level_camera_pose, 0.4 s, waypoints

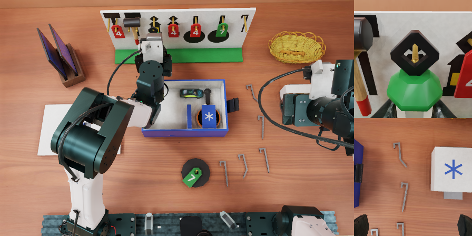R 283 579 226, -2 87 50, 100 0 4, 81. L -75 664 460, -1 10 99, 100 0 2, 29. Camera 795, -1 95 32, 100 1 0
R571645307498587550600500504081 L481666365499510599600500502029

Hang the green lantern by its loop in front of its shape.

R571645306498587550600500504080 L481668365499513599600500501000
